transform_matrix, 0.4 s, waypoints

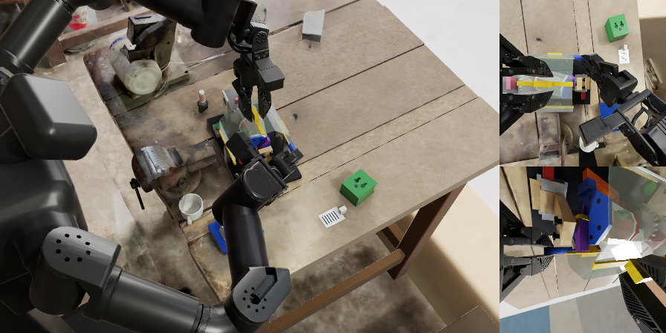R 592 -32 76, 72 39 -58, 65 -10 75, 15. L 529 72 182, -4 -17 -99, -99 13 2, 27. Camera 103 -640 1211, 27 47 -84, 87 -49 0
right matrix: -0.229 0.655 0.720 0.592 0.916 -0.105 0.387 -0.032 0.329 0.748 -0.576 0.076; gripper: 0.015
left matrix: -0.124 -0.991 -0.042 0.529 -0.978 0.129 -0.165 0.072 0.169 0.020 -0.985 0.182; gripper: 0.027

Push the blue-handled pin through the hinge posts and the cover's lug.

right matrix: -0.233 0.653 0.720 0.593 0.916 -0.101 0.389 -0.029 0.327 0.750 -0.575 0.076; gripper: 0.000
left matrix: -0.124 -0.991 -0.041 0.529 -0.978 0.130 -0.165 0.072 0.169 0.020 -0.985 0.183; gripper: 0.028
